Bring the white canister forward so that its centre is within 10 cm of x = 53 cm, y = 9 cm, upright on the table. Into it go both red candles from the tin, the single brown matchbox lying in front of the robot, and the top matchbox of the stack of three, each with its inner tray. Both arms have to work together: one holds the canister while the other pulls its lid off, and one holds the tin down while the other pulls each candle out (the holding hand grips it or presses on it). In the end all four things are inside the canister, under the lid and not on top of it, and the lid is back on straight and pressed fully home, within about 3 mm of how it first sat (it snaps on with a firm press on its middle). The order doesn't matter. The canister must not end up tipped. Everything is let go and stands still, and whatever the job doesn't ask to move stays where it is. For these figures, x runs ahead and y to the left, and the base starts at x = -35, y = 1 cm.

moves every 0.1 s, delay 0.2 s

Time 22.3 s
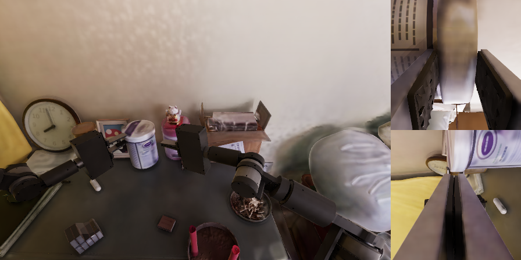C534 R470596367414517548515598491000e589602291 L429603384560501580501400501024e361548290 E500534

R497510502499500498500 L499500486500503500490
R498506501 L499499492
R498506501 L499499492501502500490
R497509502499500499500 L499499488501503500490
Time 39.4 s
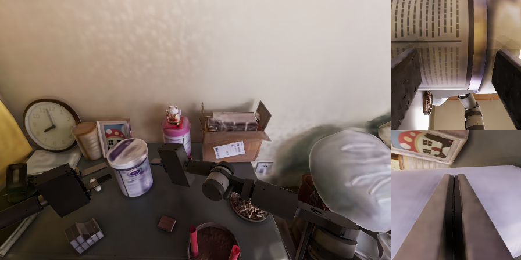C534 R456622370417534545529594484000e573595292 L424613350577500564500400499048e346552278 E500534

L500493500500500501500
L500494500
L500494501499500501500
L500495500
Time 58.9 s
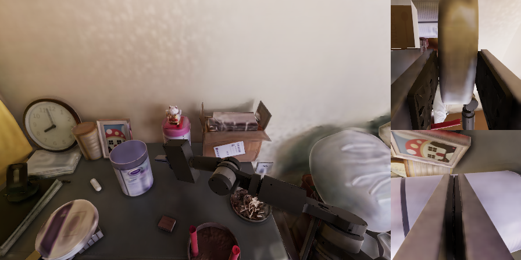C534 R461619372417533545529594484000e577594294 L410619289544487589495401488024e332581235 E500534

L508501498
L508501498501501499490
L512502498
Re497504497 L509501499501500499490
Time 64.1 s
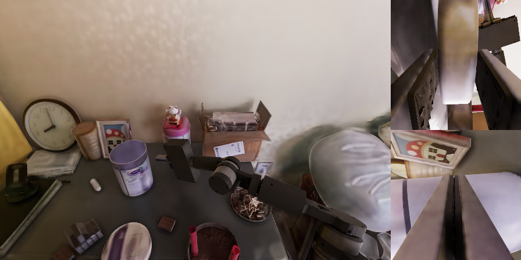C534 R461619372417533546529594484000e577595293 L443643286543500590501400499024e352614233 E500534

L500502500
hold
L500501500
L500502500
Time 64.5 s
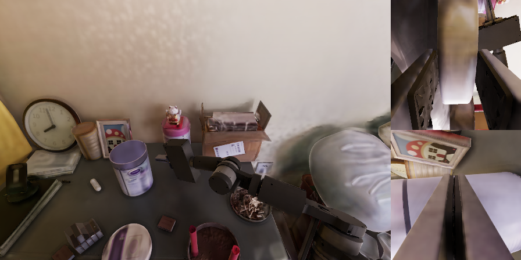C534 R461619372417533546529594484000e577595293 L443644286543500590501400500024e352614232 E500534

L500503500
L500503500
L500502500
L501502500e500500494
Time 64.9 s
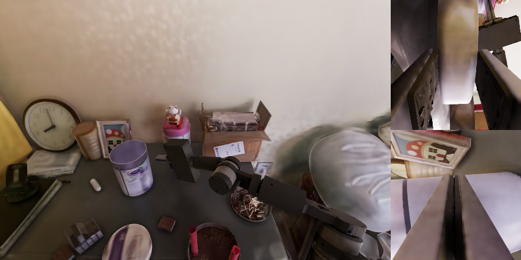C534 R461619372417533546529594484000e577595293 L443644286543499590500400499024e352615232 E500534

L500502500e500500494
L500502499
hold
hold
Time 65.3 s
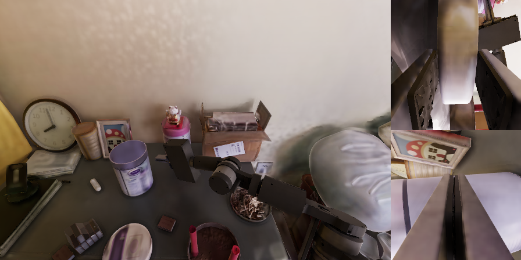C534 R461619372417533546529594484000e577595293 L444644287543498590500400498024e352615231 E500534

hold
L500500500499500501519
L500500500499500501519
L500501500500500500511
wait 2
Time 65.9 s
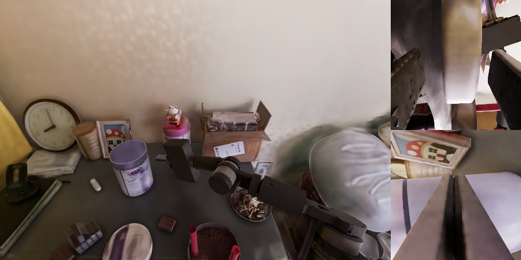C534 R461619372417533546529594484000e577595293 L444645287543500590501400499042e352615231 E500534

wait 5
L495500489e498498495
L485500470e495495486
L484500466e494493485
L492500482e497497492
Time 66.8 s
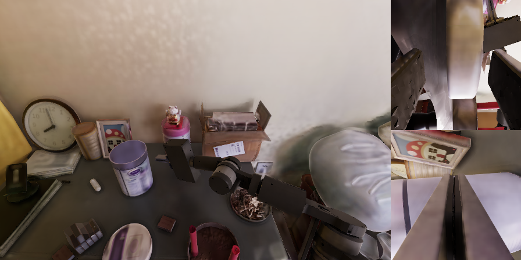C534 R461619372417533546529594484000e577595293 L442645283543500590501400500042e352614229 E500534

L498500496
hold
hold
hold
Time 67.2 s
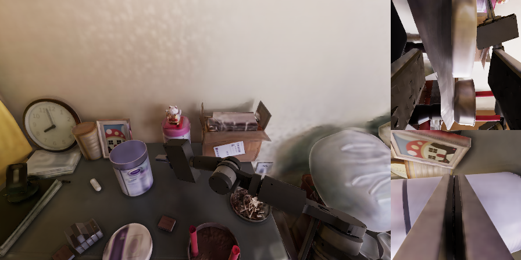C534 R461619372417533546529594484000e577595293 L439646276544501590501400501042e350613226 E500534

R502500497497500501500e503501500
R506500487491499504500e511507499
R512497475485497507500e521515496
R521491467482495510500e530522493
R529481462481494513500e535525489
R536472461483493513500e538525486
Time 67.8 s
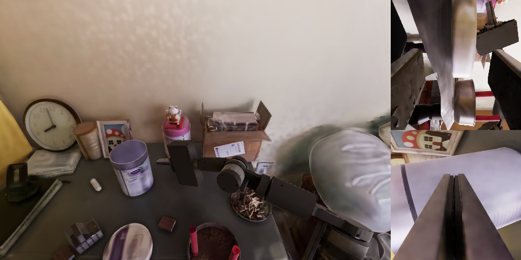C534 R464618364413533537523593470000e583599292 L439646276544501590501400501042e350613226 E500534

R541467462488493512500e536523484
R542467465492493510500e532520483
R537473472495494507500e525515485
R524483483498497504500e515509490
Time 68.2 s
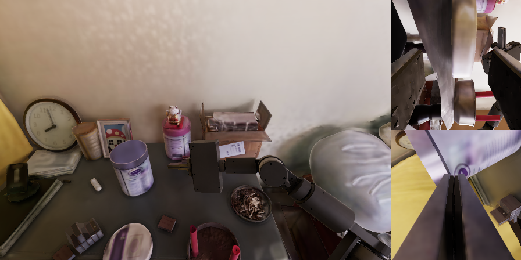C534 R480605348405523521511587452000e597609287 L439646276544501590501400501042e350613226 E500534

R509494493e506504496
R502499499
R500500500
hold
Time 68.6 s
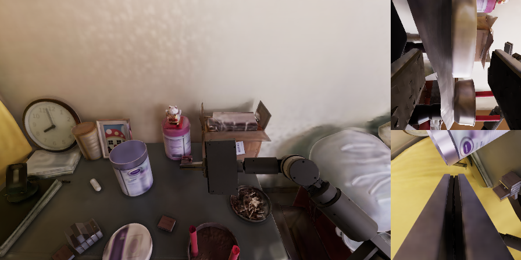C534 R488599342403519517508586450000e604613283 L439646276544501590501400501042e350613226 E500534

hold
R502505491501498497500e503500499
R508520467504492490500e511502496
R517539443507486481500e519503492
R529553430509484475500e524503489
R539556432509485473500e526503488
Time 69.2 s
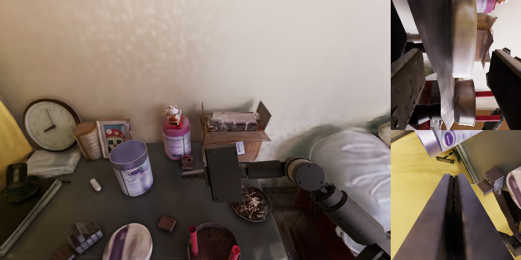C534 R490605332405529510522587455000e607613282 L439646276544501590501400501042e350613226 E500534

R540548444507487477500e522501489
R528530466505492485500e514501493
R512512487502497494500e506500497
R502502498
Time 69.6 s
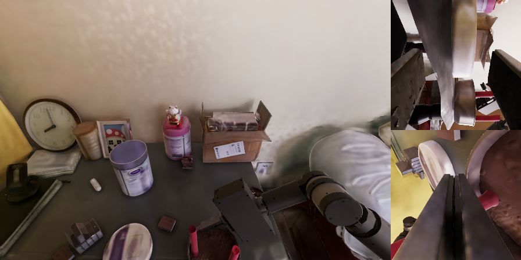C534 R505625306419559496558577474000e616614278 L439646276544501590501400501042e350613226 E500534

hold
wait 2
L503489501501500495500e503503504
L509463503504499481500e509510515
L511436504506500466500e517516528
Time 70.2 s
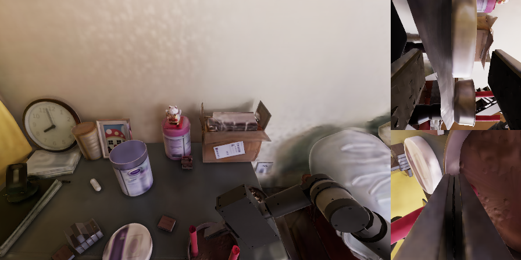C534 R507627305421561496560576476000e617614277 L439645276543500590500400500042e351613227 E500534

L505424503506502457500e521517538
L496428502504504456500e522513542
L490444501503505463500e519508538
L490467501502504477500e513504525
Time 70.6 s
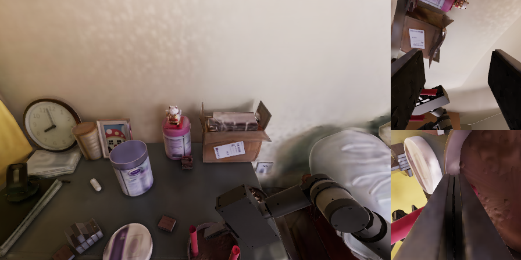C534 R507627305421561496560576476000e617614277 L441619277537473589450414494042e357619238 E500534

L496487500501501492500e505501510
L500497500
hold
hold
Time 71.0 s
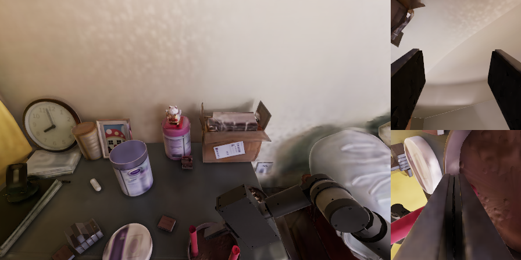C534 R507627305421561496560576476000e617614277 L439607277531461587428431495042e362620247 E500534

hold
L500500502e500499501
L500501507499500498500e500499503
L500501514499499497500e502499506
L500501521498498496500e504499509
L500501528497498494500e505499512
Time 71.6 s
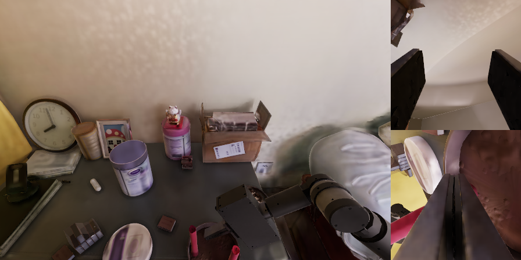C534 R507627305421561496560576476000e617614277 L439607279530461587426433495042e362620248 E500534

L500500534497497492500e506499514
L499499539496496490500e508498516
L498498543496496488500e509497518
L496495547496496486500e509495520
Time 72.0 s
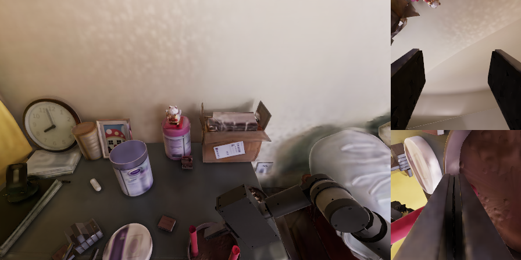C534 R507627305421561496560576476000e617614277 L438607292522462590420441495042e364620253 E500534

L495493550495496484500e509494522
L493491552494496482500e510493523
L492489552494496480500e511491524
L491486552495496478500e512490525
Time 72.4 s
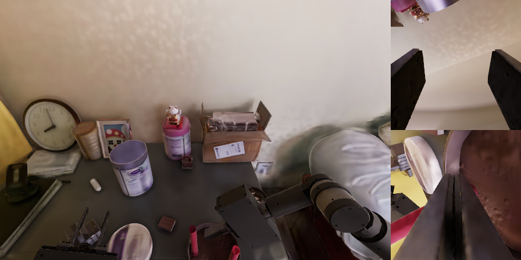C534 R507627305421561496560576476000e617614277 L436605312509465593409460493042e368618262 E500534

L491484551495496476500e513489525
L492483548494496474500e514488525
L493483545494497472500e514486524
L495483542494498470500e513484524
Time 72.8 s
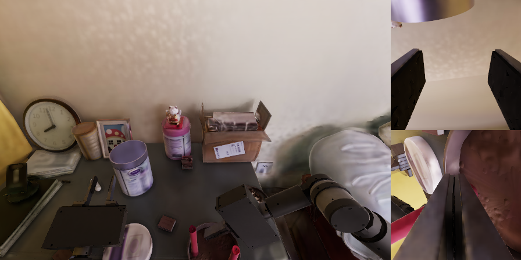C534 R507627305421561496560576476000e617614277 L432599334492474596401493490042e373613272 E500534

L497482538494499470500e512482523
L501482534494500469500e512481522
L504483529494500468500e512481521
L508483524494501469500e512480519
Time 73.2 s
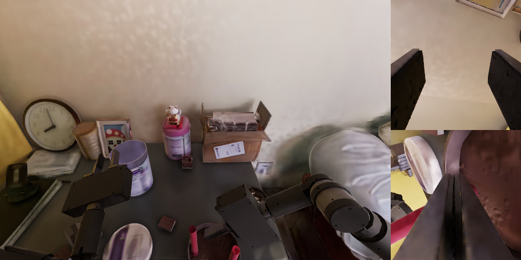C534 R507627304421561496560576476000e617614277 L430592352481489597408536486042e378607282 E500534

L512483520494502470500e511480518
L516483516494502471500e511480516
L519484512494503471500e511480515
L521484507494504473500e510480513
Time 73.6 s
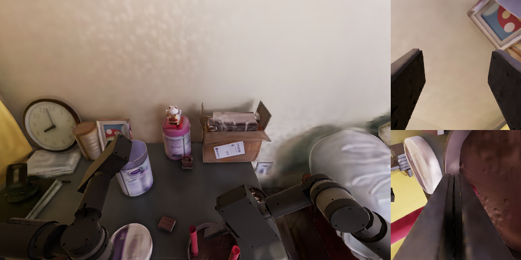C534 R507627304421561496560576476000e617614277 L434586362481507598434573482042e384598290 E500534

L522484503493504475500e510481512
L524485500493504477500e510482511
L524486498494504479500e510483509
L522487496494504482500e508485507
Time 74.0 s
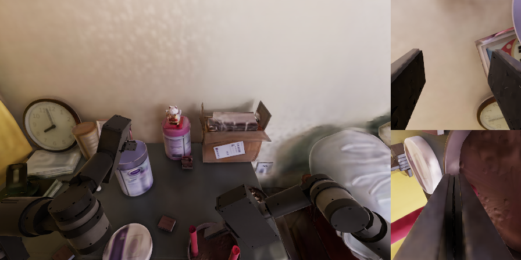C534 R507627304421561496560576476000e617614277 L443579365492522597467591476042e388591296 E500534

L520488494494503484500e508487506
L518490494495503487500e507489505
L515492495496503490500e504491504
L510494496497502493500e503493503
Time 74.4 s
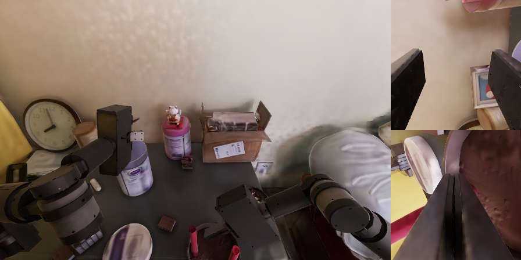C534 R507627304421561496560576476000e617614277 L452574363504531595490595469042e391585299 E500534

L506497497498501496500e502496501
L502499499e501499501
hold
hold
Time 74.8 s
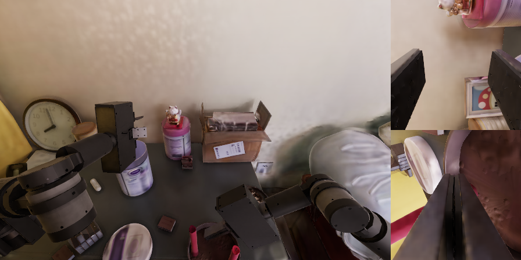C534 R507627304421561496560576476000e617614277 L455572361509534593498594466042e393582300 E500534

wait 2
L501502499e500500500
L504507499497501500500e500500500
L508514497493503499500e500500500
L511521494490504498500e500500500
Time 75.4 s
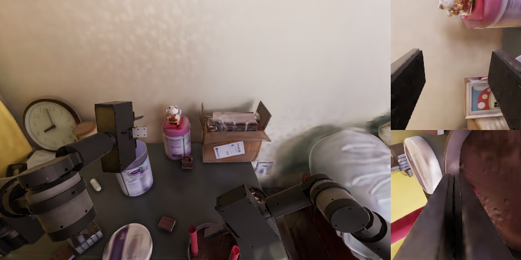C534 R507627304421561496560576476000e617614277 L456573361509535593498594465042e393582300 E500534

L514527491487505497500e500500500
L517531488484506496500e500500500
L520533483481507495500e500499500
L523534476479507495500e501499500
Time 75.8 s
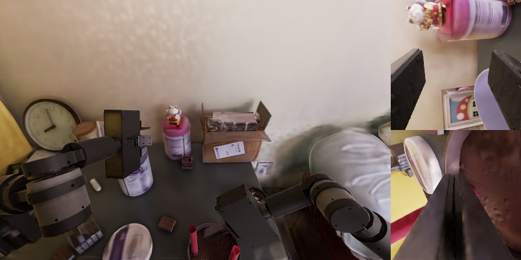C534 R507627304421561496560576476000e617614277 L461583358517550585499586450042e393582300 E500534

L524533470479508494500e501499500
L525530464478509493500e499500500
L525526459476508493500e501500500
L525521455476508493500e502499501
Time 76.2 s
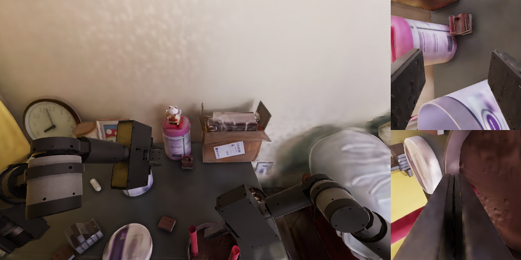C534 R507627304421561496560576476000e617614277 L471597347531571564498567426042e393582300 E500534

L524515452477508492500e500500500
L522508451477508492500e499500500
L520502451478508492500e500500500
L517498453480507493500e500500500
